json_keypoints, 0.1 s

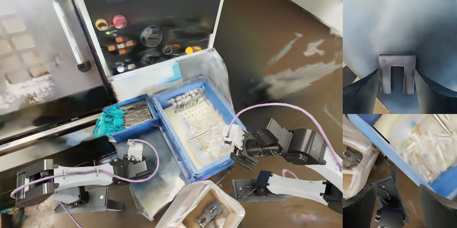R 93 -239 369, 21 52 -83, 93 -36 1, 62. L 110 160 117, 49 -9 -87, -17 -99 0, 50. Camera -96 4 1068, 46 -2 -89, -6 -100 0
{"right": {"points": [66.9, -301.0, 468.4, 54.3, -223.8, 368.5, 130.9, -253.8, 369.5]}, "left": {"points": [50.9, 170.5, 221.5, 103.6, 125.8, 117.4, 115.5, 194.3, 117.3]}}

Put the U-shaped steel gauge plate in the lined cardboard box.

{"right": {"points": [68.4, -297.4, 470.8, 53.8, -219.4, 371.8, 131.1, -248.3, 372.0]}, "left": {"points": [50.3, 172.1, 220.1, 105.8, 149.3, 115.3, 110.7, 176.4, 115.6]}}
